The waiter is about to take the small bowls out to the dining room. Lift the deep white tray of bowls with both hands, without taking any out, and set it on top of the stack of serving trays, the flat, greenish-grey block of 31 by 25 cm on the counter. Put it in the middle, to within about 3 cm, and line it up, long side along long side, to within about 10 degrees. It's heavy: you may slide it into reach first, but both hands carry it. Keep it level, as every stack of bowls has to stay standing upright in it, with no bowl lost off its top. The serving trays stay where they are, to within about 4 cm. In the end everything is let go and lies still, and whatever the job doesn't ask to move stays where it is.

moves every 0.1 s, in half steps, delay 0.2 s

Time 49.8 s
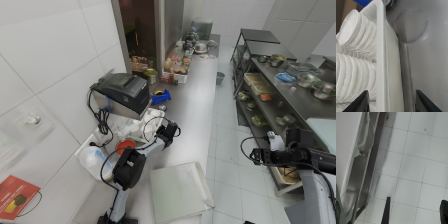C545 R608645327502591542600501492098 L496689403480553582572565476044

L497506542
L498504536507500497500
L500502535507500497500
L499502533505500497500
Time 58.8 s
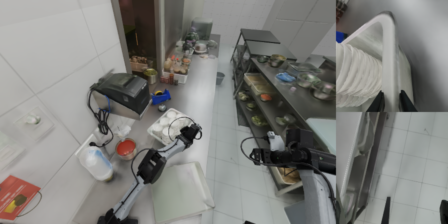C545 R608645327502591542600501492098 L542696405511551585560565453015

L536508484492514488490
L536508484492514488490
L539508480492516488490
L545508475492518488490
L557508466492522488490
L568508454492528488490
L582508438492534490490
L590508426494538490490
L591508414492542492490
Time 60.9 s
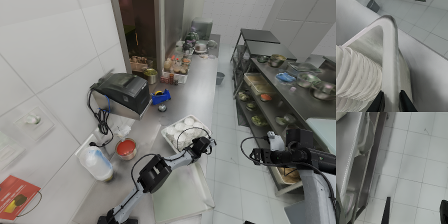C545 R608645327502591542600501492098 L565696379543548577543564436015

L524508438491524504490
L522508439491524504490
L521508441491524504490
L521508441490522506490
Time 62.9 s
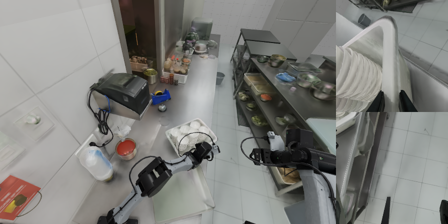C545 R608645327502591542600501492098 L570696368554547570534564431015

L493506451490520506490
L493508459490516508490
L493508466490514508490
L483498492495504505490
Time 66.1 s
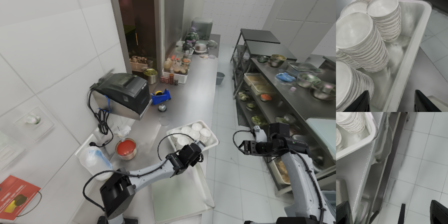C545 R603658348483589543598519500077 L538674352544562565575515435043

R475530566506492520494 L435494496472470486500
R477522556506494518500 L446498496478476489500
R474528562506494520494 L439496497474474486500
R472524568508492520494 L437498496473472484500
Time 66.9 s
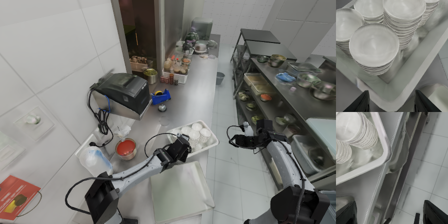C545 R598671364469585541594532505063 L521671354538570561589490456043

R476512568510492519494 L452500506476476486500
R474514572510492521495 L452500506473474484500
R476506562511492517500 L460500503478478487500
R473516566508492520494 L459500509477474485500
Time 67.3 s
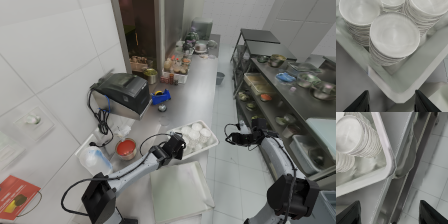C545 R596676372461582542592539508055 L514673356536575556593478469043

R470516569509490523494 L463498510475474482500
R476506560510492519500 L471494510481480485500
R473514564510490521495 L469496520479476483500
R469518567509490525495 L474500523475474482500
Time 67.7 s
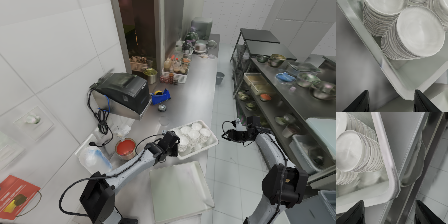C545 R594682381454578542588546511050 L506676359534579551594469485043

R474508560510490521500 L481500520481478485500
R470518561507488524500 L482514527476476486500
R468518560506488526500 L486530526472476488500
R471508555509490525500 L488530524474480490500
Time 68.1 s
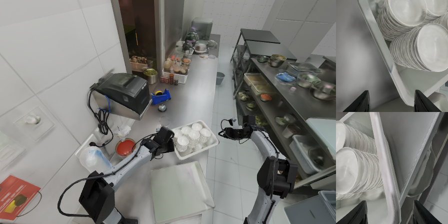C545 R592687389446574541584553515045 L502675362536580549591459499043

R469512548506488526500 L490532526474478488500
R468510540506488526500 L494528525476478488500
R470504542508488526500 L496526528476478488500
R473502529505490522500 L497522522481484492500
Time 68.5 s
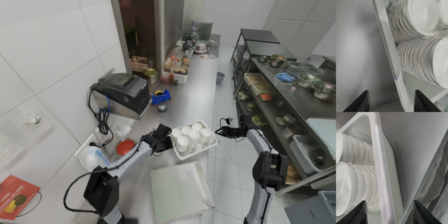C545 R589691397438567541577560519045 L500679367537582543587453514043

R477500521504490519500 L498522518483486494500
R478494518504492517500 L500522516485488495500
R480494516505492515500 L501522521486488497500
R481498512505492515500 L498524520486490497500
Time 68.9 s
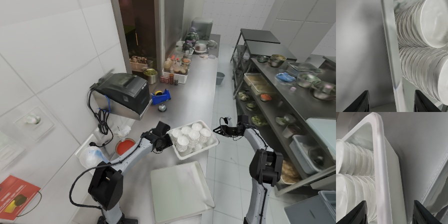C545 R587692400432562540572566522045 L499682370538583540583450524043

R483500513505492515500 L498522518486490497500
R483500513503492515500 L498520518486490497500
R482500514503492515500 L498520518486490497500
R485496513503494513500 L499518514490492500500
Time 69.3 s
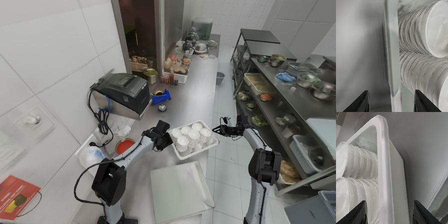C545 R586693401428558539569569524045 L499684373539584538580449531043

R488496508502494511500 L496516507491494502500
R488494506502496509500 L495514503493498503500
R491496504502496509500 L495512503495498503500
R491498504501496506500 L495512505495500503500
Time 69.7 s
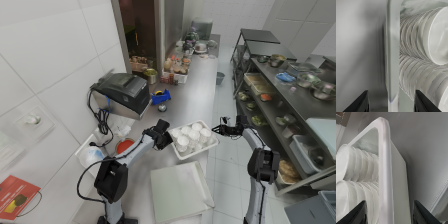C545 R585693402427556539567570525045 L499685374540584536578448535044

R491500502501496506500 L495512505495498505500
R491500502501498506500 L495510505
R494500501 L496508501
R496500501 L496504499
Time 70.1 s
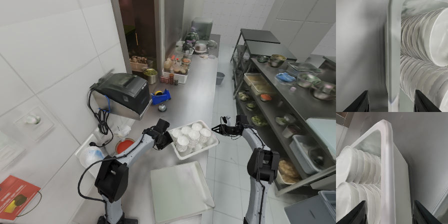C545 R585693403425554538565571526045 L499686374539585535578449536044

hold
R500504500
R500504498
R500506498
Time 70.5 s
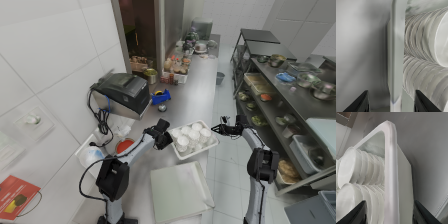C545 R584692403424553538564572527045 L499687374538586534579450536044

R500506498
R500506498
R501506496
R500506498
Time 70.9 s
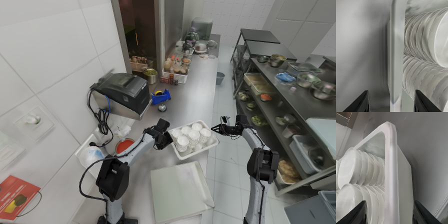C545 R584692403424552539564572527045 L499687374538586534579450536044

R500504498
hold
hold
R497502503500502502500 L505504503502500498500
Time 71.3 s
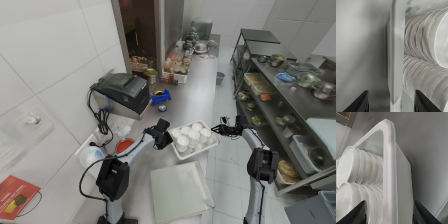C545 R584693403424553538564573527045 L499687374538586534579450536044

R494504507501504504500 L509508504
R487508513502508509490 L516520510503502497492
R481508520506510512490 L524530514501504496491
R476498525508508508492 L528538514501504496492
R476484532511506507500 L530538513
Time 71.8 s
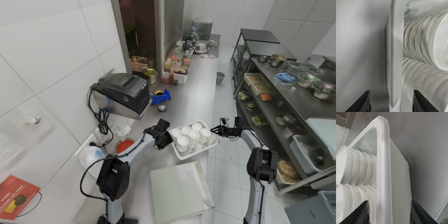C545 R583698403424552539562575522036 L500689376538585535579450536036

R488478528512506501500 L525520508503504495500
R490486524508506500500 L525516508503502495500
R493496521506504499500 L523514505
R494500519505504497500 L523522505
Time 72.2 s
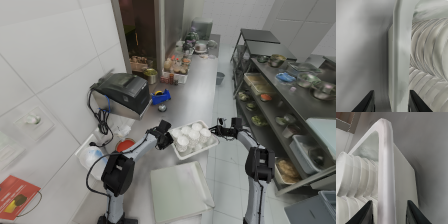C545 R579697406422547541559577524033 L501693378538586535579450536033

R496502516503504497500 L520520500
R496504516503504497500 L523516499
R498502518503504497500 L523512499
R494502519503504497500 L525514499
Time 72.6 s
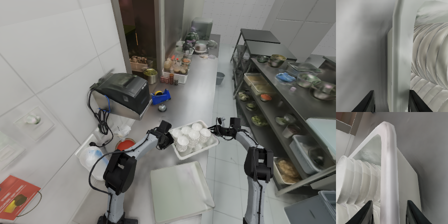C545 R577698407422547542559577524033 L502696379538586535578450537033

R494502517505504497500 L523514499
R494496517505502495500 L521512499
R492494517505502495500 L521508499
R495496515 L519506498
